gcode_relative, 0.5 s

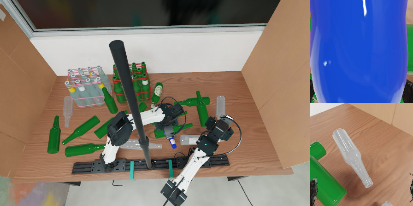R 162 -405 217, 65 -64 -41, -70 -72 1, 92. L 219 -105 97, 18 -7 -98, -25 96 -11, 90. Camera -200 -23 1008, 55 -1 -84, -4 -100 -1

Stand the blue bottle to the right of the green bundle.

T2 G91 G1 X0.1 Y-0.1 Z-0.1 A0.0 B0.0 C0.0 S91.0
